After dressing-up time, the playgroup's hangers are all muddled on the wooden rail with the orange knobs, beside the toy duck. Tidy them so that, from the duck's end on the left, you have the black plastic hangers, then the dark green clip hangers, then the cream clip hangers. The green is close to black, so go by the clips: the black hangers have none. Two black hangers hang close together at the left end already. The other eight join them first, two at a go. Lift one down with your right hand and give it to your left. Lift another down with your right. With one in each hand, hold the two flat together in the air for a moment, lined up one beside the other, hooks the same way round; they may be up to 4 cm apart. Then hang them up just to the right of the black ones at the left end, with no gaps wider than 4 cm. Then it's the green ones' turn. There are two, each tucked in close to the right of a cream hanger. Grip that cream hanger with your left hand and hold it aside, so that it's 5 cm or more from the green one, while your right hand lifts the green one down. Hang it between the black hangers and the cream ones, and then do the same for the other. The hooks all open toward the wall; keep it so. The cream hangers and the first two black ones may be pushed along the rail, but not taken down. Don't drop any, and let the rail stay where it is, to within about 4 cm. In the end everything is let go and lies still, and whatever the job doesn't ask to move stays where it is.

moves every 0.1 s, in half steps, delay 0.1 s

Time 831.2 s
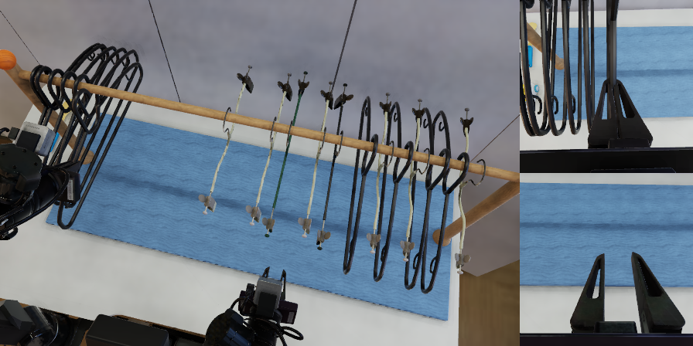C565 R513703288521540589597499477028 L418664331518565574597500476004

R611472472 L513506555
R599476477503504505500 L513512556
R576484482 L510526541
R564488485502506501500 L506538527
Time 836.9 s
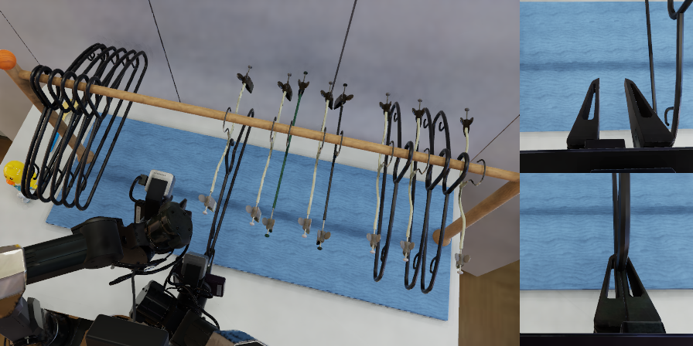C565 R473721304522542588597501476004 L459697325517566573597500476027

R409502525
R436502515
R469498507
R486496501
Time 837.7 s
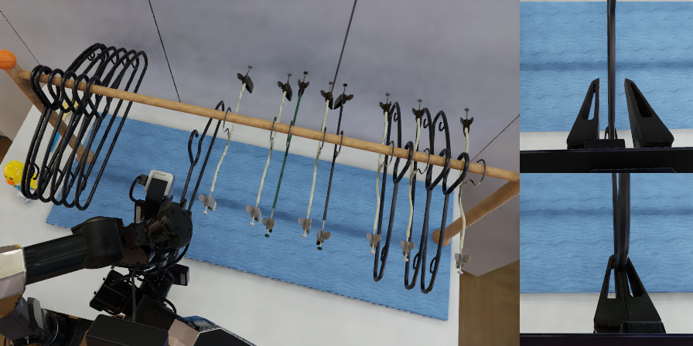C565 R456721309522541589597500476004 L459697324517566573597500476027

R498498499
hold
hold
hold
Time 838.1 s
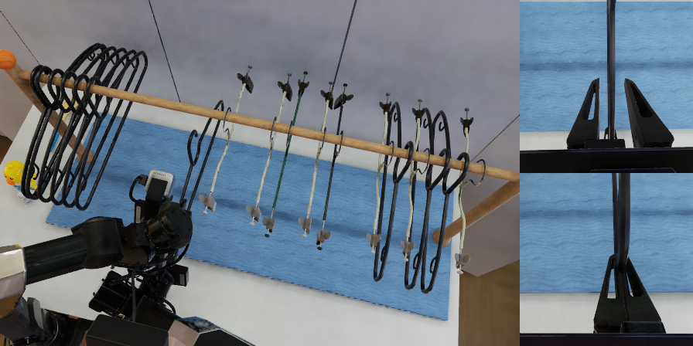C565 R456721309522540589597501476004 L459697324517566573597500476027

L501506506
L503512514
L504526528
L506534536
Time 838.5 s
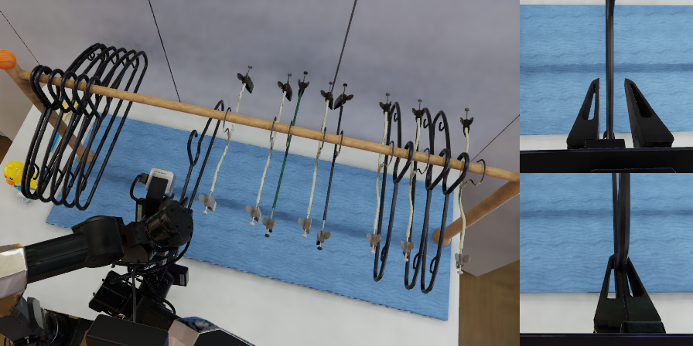C565 R456721309522540589597501476004 L460697326519565573597499476027

L505536532
L504532524
L501520512499500502473
L499510504499500502473
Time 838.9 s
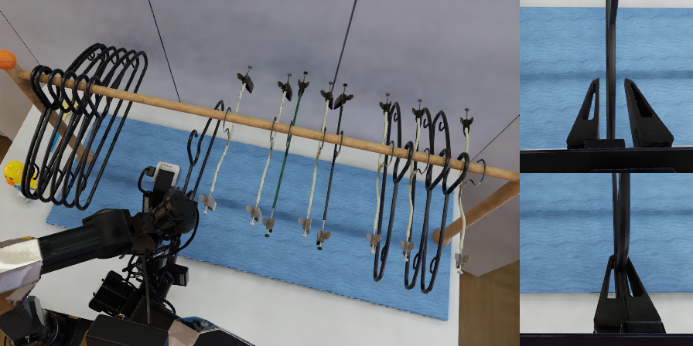C565 R456721309522540589597501476004 L461702332518565573597499477014

L500506500500500502487
L498506500
L500504500
L498504500
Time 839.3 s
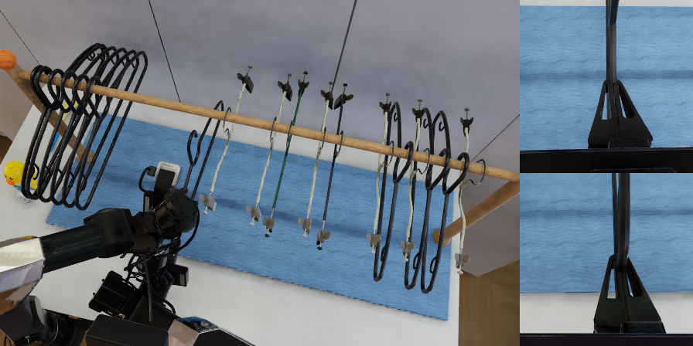C565 R456721309522540589597501476004 L462702332518566573597499476004

L500504500
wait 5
R502500500502500500525
R502500500502500500525
R500500498500500500517
R500502498 L500496500
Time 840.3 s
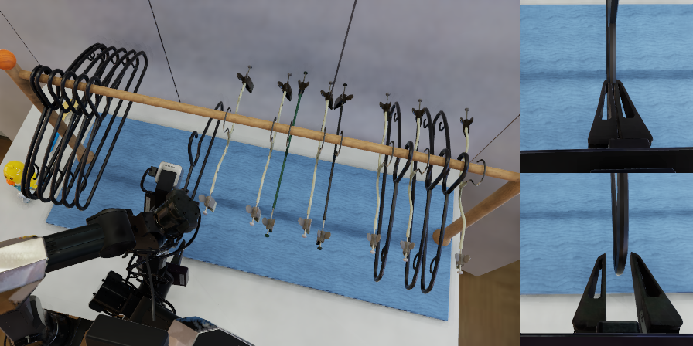C565 R456721309522540589597501475027 L462703332517566573597501476004

L498494500
L500496500
L500496500
R500516500
R500532498
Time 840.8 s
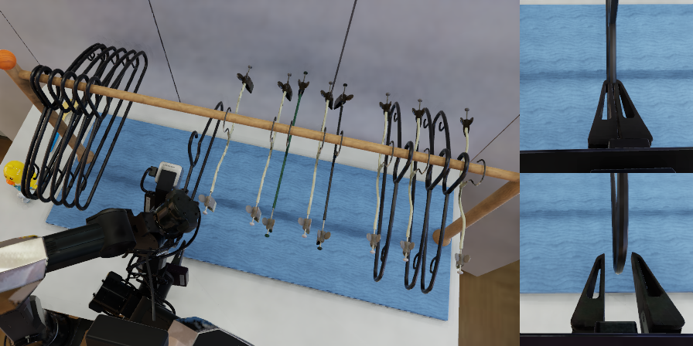C565 R456721309522540589597501476028 L461703332517566573597501476004

R521534491
R540532487
R562504475
R575474470
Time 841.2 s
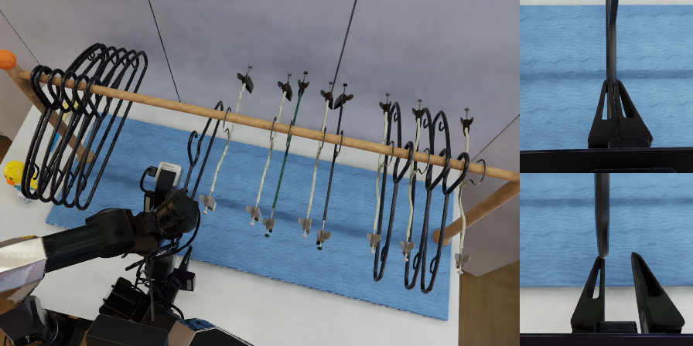C565 R460727307522540589597501476028 L461703332518566573597500476004

R589446461 L488500503
R599434456 L475500506
R604432455 L464498506
R609436456 L464498506
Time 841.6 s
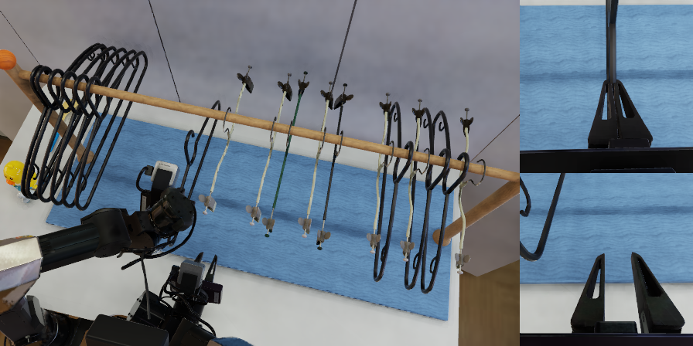C565 R477717299522539589597501476028 L459703333518566573597501476004

R616448460 L479498505
R621458465 L490498502
R626464468
R627466470
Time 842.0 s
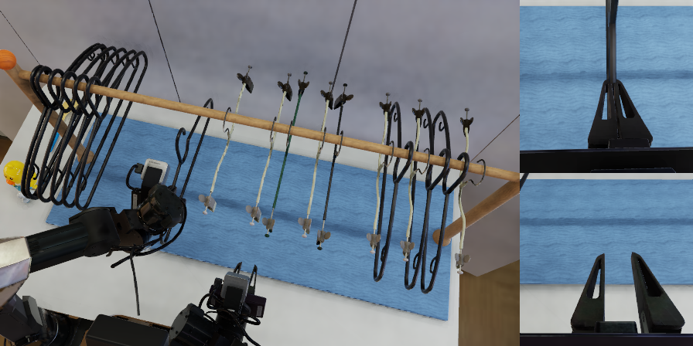C565 R499707291522539589597500477028 L455703333517565574597500477004

R627466470
R626466468
R614472471
R605478473505502505500
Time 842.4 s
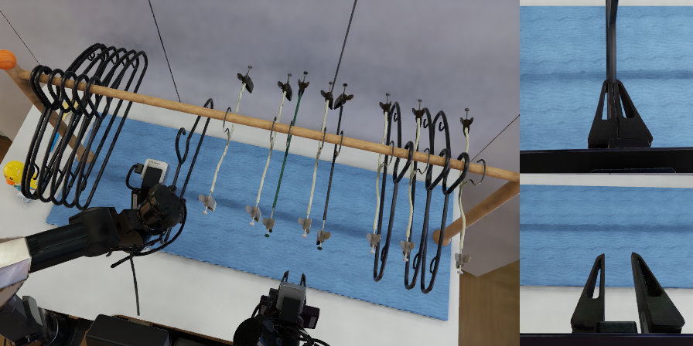C565 R522701285521540589597499478028 L455703333518565574597500477004

R595486478
R595488478503508503500
R595490478502508501500
R597490477502510500500
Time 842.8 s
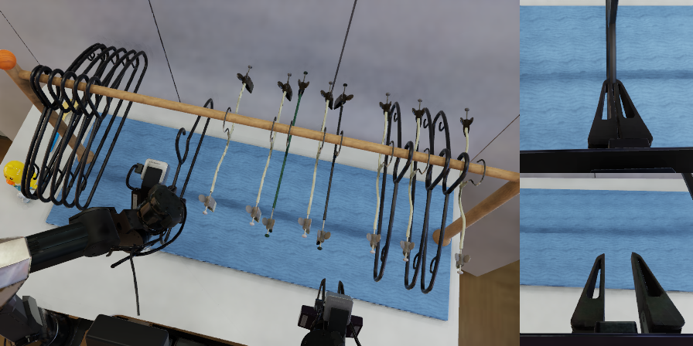C565 R540698281517540590598501482028 L455703333518566573597500477004

R587492477504512499500
R575494480502512500500
R550496486502512500500
R527498492500510500500
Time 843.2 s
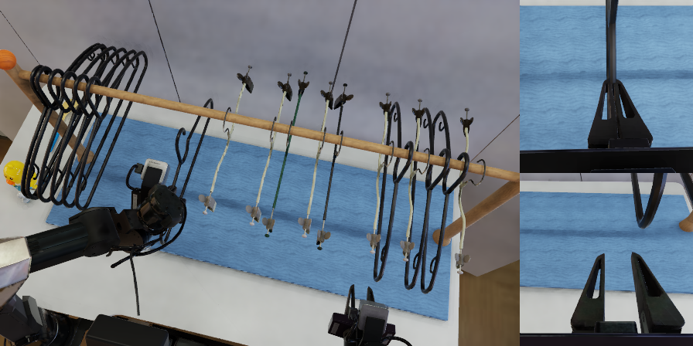C565 R552697278519539590598501479028 L455703333518566573597500477004

R506500499
hold
hold
hold
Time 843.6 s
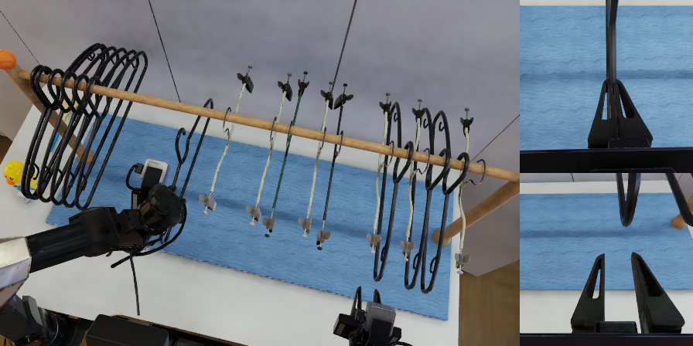C565 R553697278521539590597501477028 L455703333518566573597500477004

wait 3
R507496504500496500495
R514492509500494500495
R522482522
R516474535
R509474537
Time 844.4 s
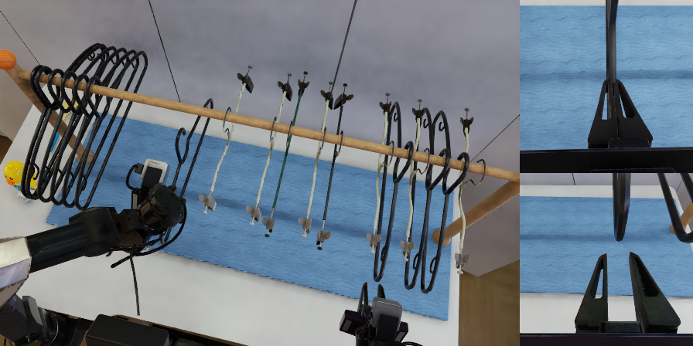C565 R556694281519539590598500479023 L455703333518566573597500477004

R505480532
R502488518500500500477
R500494508500500500477
R499498502500500500491
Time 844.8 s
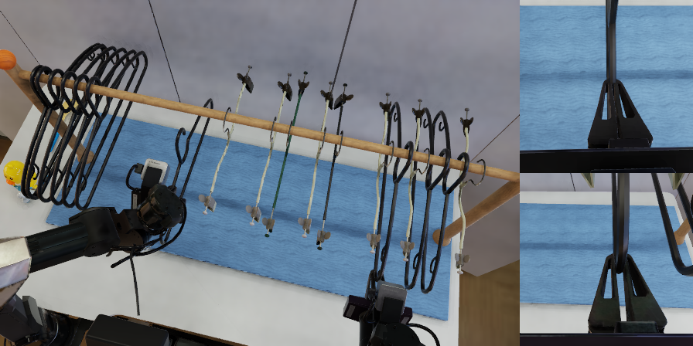C565 R557691285519539590598500479007 L455703333518566573597500477004

hold
hold
hold
hold
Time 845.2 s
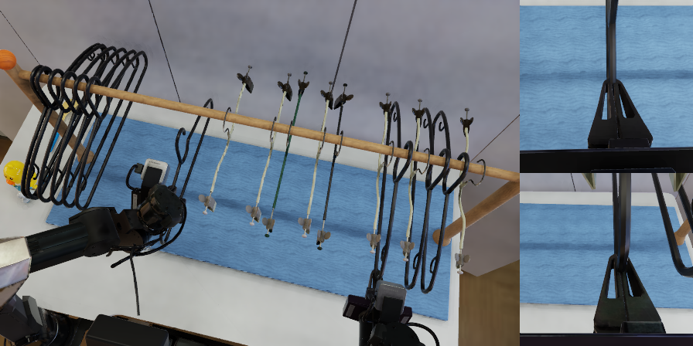C565 R556691285519539590598500480004 L455703333518566573597500477004

hold
R501492504504500499497
R500484508510502498497
R500478508514502497497
R495480503514500497497
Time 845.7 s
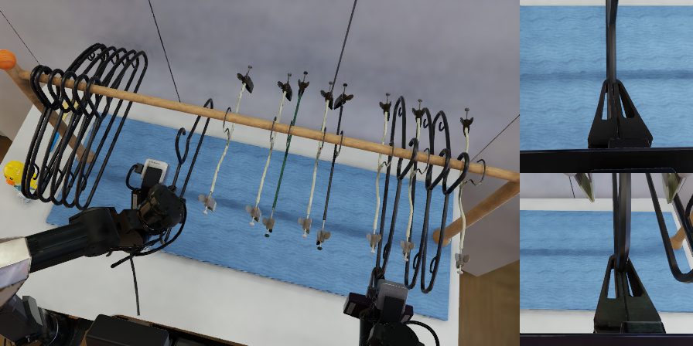C565 R557689287520535591598500478004 L455703333518566573597500477004

R494492485510500498497
R491498469510500498497
R491508463510500498497
R491518463508500498497
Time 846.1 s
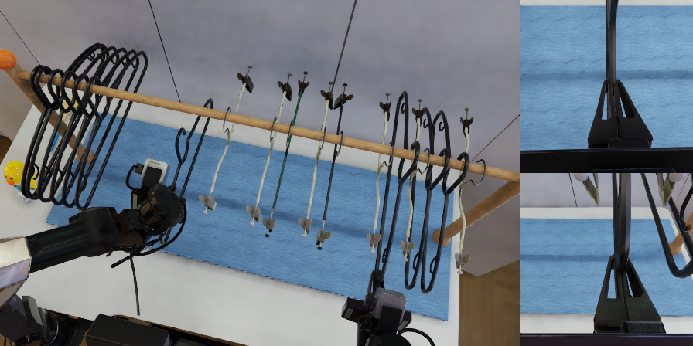C565 R556687284521529593598501478004 L455703333518566573597500477004

R494548473
R495572481498500499497
R497592486490500502497
R500594492488500503497
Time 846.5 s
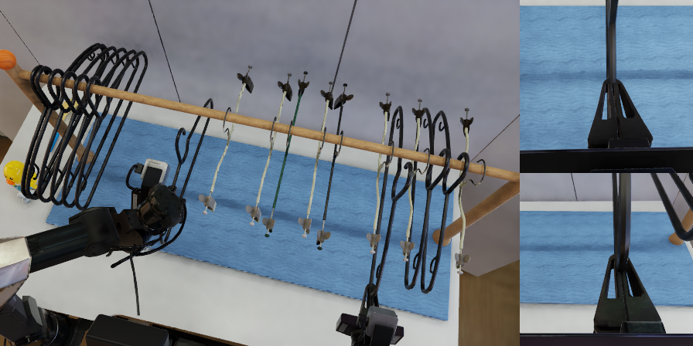C565 R554697279521528594598501478004 L455703333518566573597500477004

R500588500482500504497
R501586504477500505497
R486568511478500503497
R471556515480500503497
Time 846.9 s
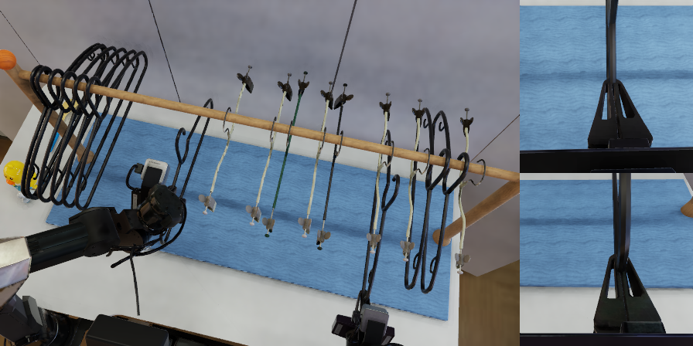C565 R555713279522539589597501476004 L455703333518566573597500477004

R431530520488496503497
R408510521
R391500526500490500497
R387498526500490500497
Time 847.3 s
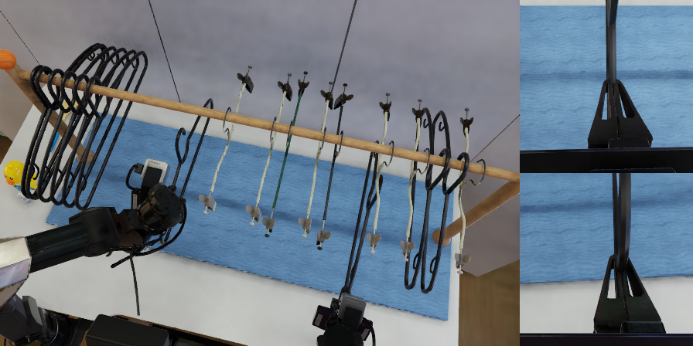C565 R545718283525546585596501471004 L455703333518566573597500477004

R385502527500488498497
R388506528499488496497
R380508532499492496497
R371508536499494496497
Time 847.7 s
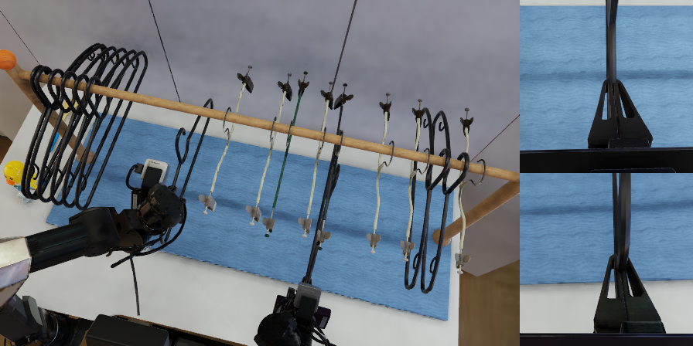C565 R525718288522544587597502474004 L455703333518566573597500477004

R363508538501494496497
R364508540
R364508540
R366508540503498497497
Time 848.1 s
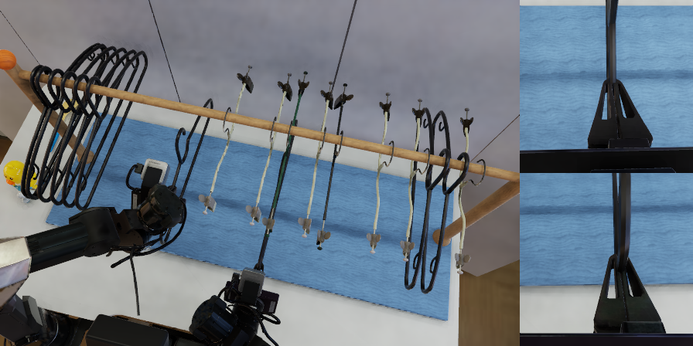C565 R496719297521544587597501476004 L455703333518566573597500477004

R366506540
R366508540503498497497
R372506540
R377506537
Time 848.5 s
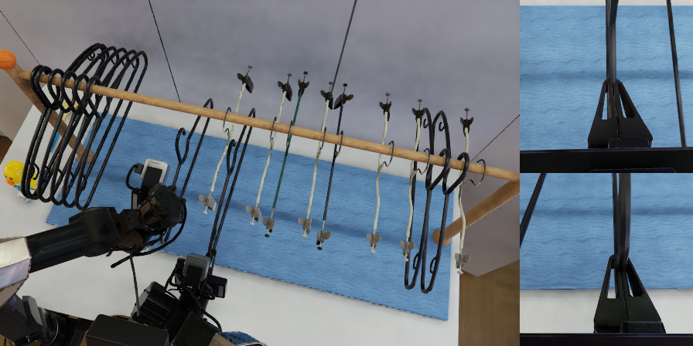C565 R470720305522541589597501476004 L455703333518566573597500477004

R408504528504500499497
R435502519
R469500509
R489496505
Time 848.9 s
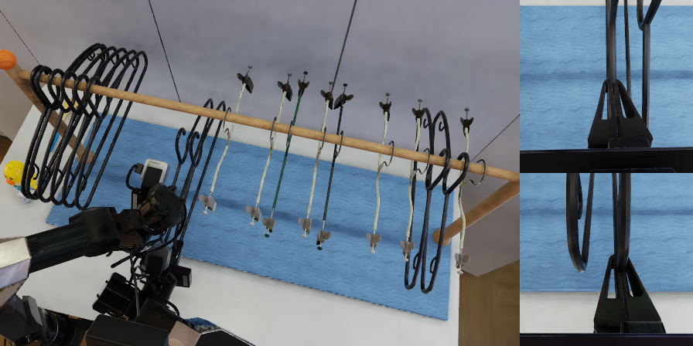C565 R457722309522540589597500476004 L455703333518566573597500477004

hold
hold
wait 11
L488486493
L476472485
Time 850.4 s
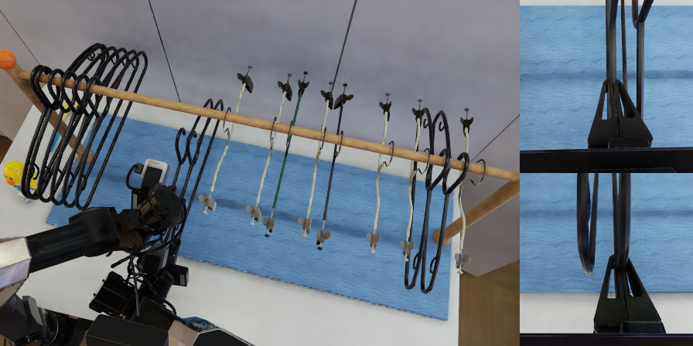C565 R456721309522540589597500476004 L455703333517566573597501477004

L450440471
L432414463503498495497
L417394472503498493497
L412386484503500495497
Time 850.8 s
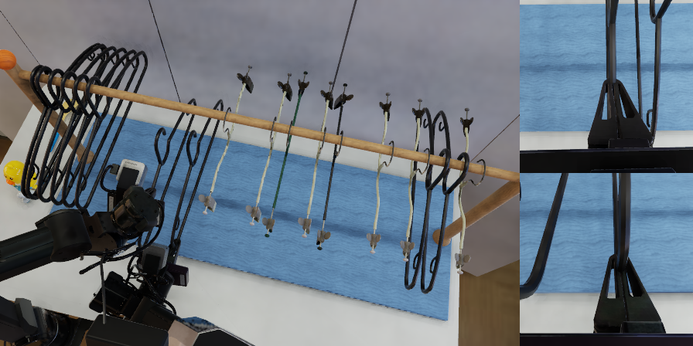C565 R456721309522540589597500476004 L444693328516567573597502477004

L416392501503500495497
L427398511503498495497
L439410519
L452418522
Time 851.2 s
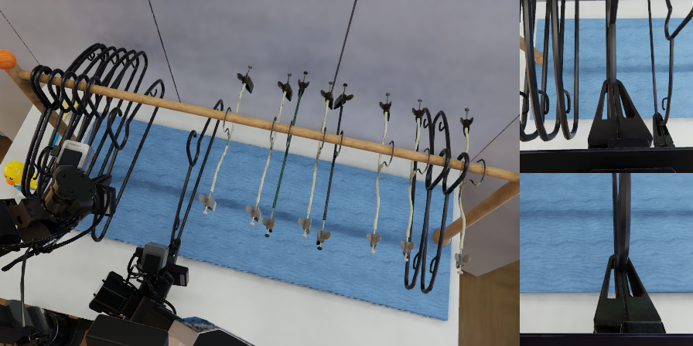C565 R456721309522540589597500476004 L429673328517566573597501477004

L478452536
L499480549
L513506555
L515512554
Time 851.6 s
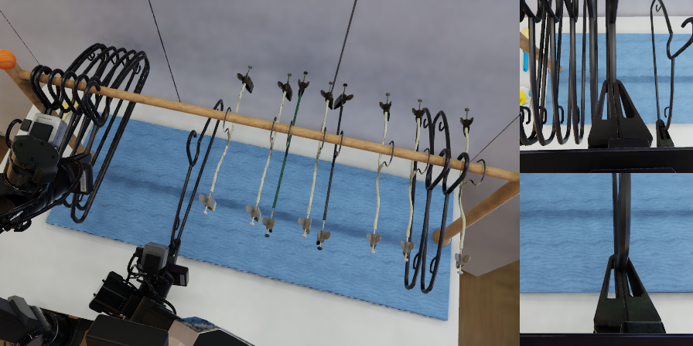C565 R456721309522540589597500476004 L424664334518565574597500477004

L512524540
L508534527
L502544510
L498538500
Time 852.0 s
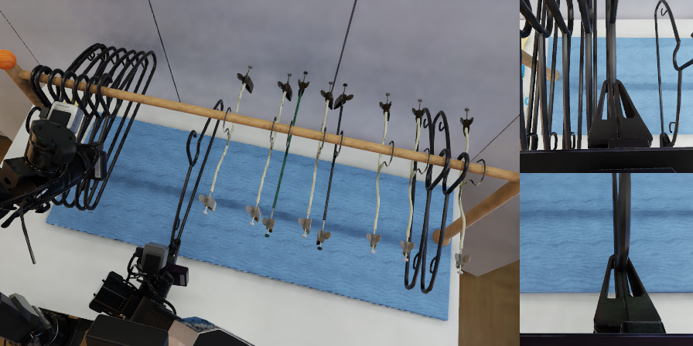C565 R456721309522540589597500476004 L426669341517565574598500478004

L497522497
L495514497
L498510499
L500510500
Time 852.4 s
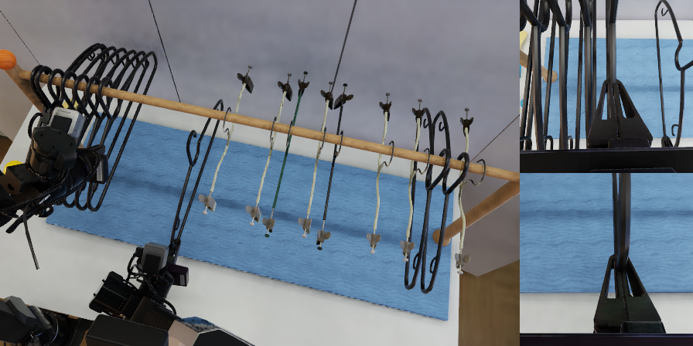C565 R456721309522540589597500476004 L426671341518564575597499478004

L500510500
L500510500
L500510500
L500508500
L500508500
L500508500
L500506500
L500506498
L500506498
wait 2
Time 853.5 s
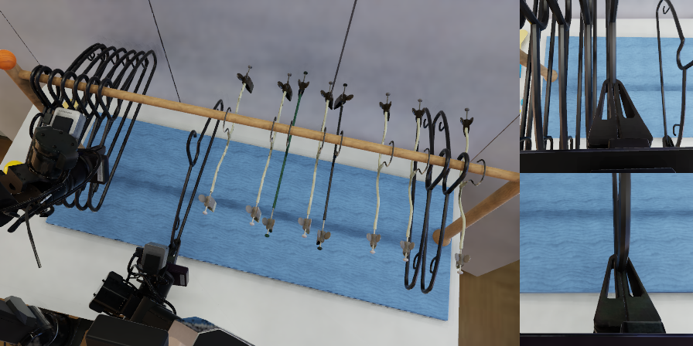C565 R456721309522540589597500476004 L426672341517564574597500478004

hold
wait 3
L500498500500502498514
L500498500500502498514
L500494502504500499510
